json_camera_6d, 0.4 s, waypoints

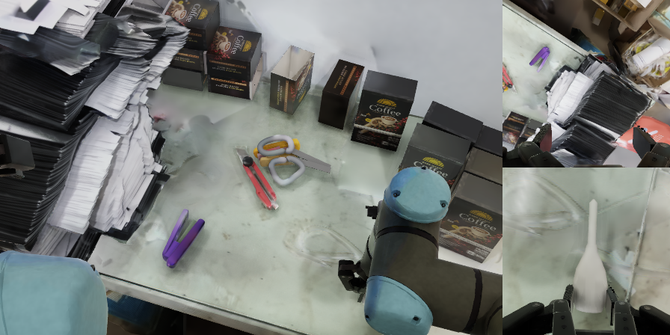R 205 215 896, 1 58 81, 99 11 -9, 37. L -292 11 558, -11 12 99, -96 24 -14, 88. Camera 893, 0 -60 -80
{"right": {"position": [0.205, 0.215, 0.896], "rotation": [0.144, -0.805, 0.576, 0.990, 0.109, -0.094], "gripper": 0.037}, "left": {"position": [-0.292, 0.011, 0.558], "rotation": [0.251, 0.964, -0.085, -0.961, 0.238, -0.140], "gripper": 0.088}}

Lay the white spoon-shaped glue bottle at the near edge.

{"right": {"position": [0.203, 0.245, 0.889], "rotation": [0.312, -0.750, 0.583, 0.950, 0.251, -0.186], "gripper": 0.000}, "left": {"position": [-0.292, 0.011, 0.558], "rotation": [0.251, 0.964, -0.085, -0.961, 0.238, -0.140], "gripper": 0.088}}
